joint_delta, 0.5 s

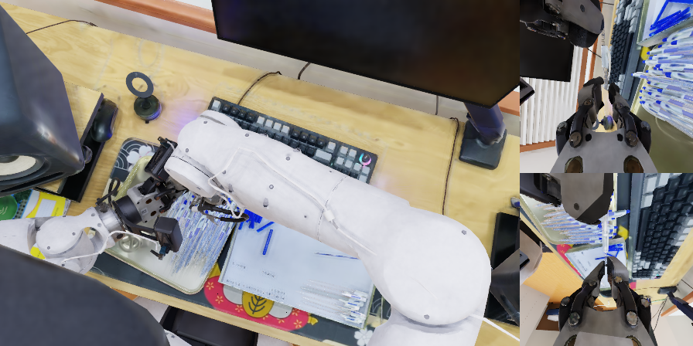R joints 19 -82 -25 -91 10 1 70, 360 9 141, 0 0 -100, 98 -20 0, 4. L joints 72 -34 -25 -115 122 19 -17, 372 94 110, 77 -59 -22, -39 -17 -91, 8. Camera 205 -112 958, 25 8 -96, 31 -95 0

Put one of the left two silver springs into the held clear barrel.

R502500496501501500502496 L500501500502498500497492
